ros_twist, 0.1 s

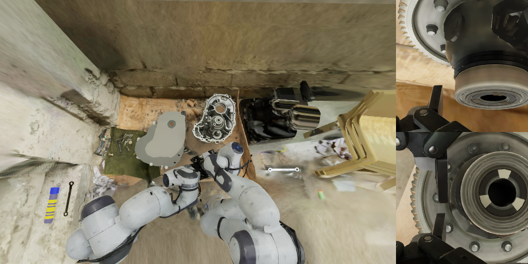R 267 -284 89, -12 36 -93, 96 28 -1, 88. L 263 -261 98, 18 -67 -72, 95 31 -5, 88. Camera 180 -195 1236, 27 -4 -96, -13 -99 0

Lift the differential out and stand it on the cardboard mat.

right_twist: {linear: {x: 0.027, y: -0.013, z: 0.083}, angular: {x: 0.07, y: 0.00, z: -0.02}}
right_gripper: {position: 0.088}
left_twist: {linear: {x: -0.019, y: 0.079, z: 0.063}, angular: {x: 0.06, y: 0.04, z: -0.15}}
left_gripper: {position: 0.088}
